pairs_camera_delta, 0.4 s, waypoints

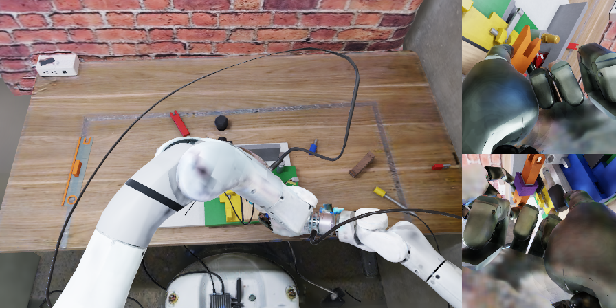R 117 153 1082, -27 -1 96, 96 7 27, 17, tips 43 -147 237, 44 -173 238, 32 -140 150, 53 -143 142, 67 -149 120. L 17 77 1100, -43 43 79, -9 -90 43, 26, tips -6 149 237, -7 190 237, 4 149 142, 22 154 132, 41 162 118. Camera 1123, 0 -48 -88

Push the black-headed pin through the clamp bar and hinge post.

R: position x=+0 y=+0 z=+0 grip=-17 | L: position x=+0 y=+1 z=-2 rotation rx=-0.5 ry=-0.2 rz=-0.4 grip=-26 thumb thumb_x=+0 thumb_y=+0 thumb_z=+0 index index_x=+0 index_y=-1 index_z=+0 ring ring_x=+0 ring_y=+0 ring_z=+0
